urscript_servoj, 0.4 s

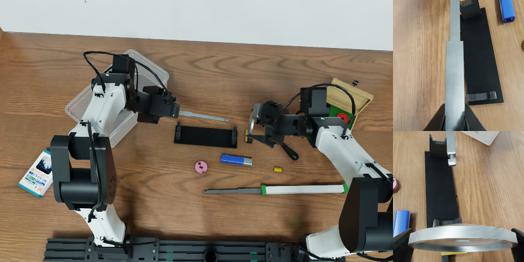R joints 4 95 57 -24 -47 -69, 355 -108 149, 30 75 -59, 95 -19 24, 76. L joints -1 107 80 -51 44 101, 382 136 155, 15 -69 -71, -94 13 -33, 14. Camera -23 57 933, 41 0 -91, 4 -100 2
servoj([0.0634, 1.6515, 0.9944, -0.4146, -0.8198, -1.2114]) # right
rq_move(46) # right
servoj([-0.0117, 1.8748, 1.3945, -0.8959, 0.7604, 1.7599]) # left
rq_move(217) # left

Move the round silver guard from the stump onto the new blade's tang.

servoj([-0.1178, 1.7481, 1.2009, -0.7618, -0.9292, -1.5301]) # right
rq_move(84) # right
servoj([0.0212, 1.8673, 1.4159, -0.9162, 0.7325, 1.7475]) # left
rq_move(255) # left
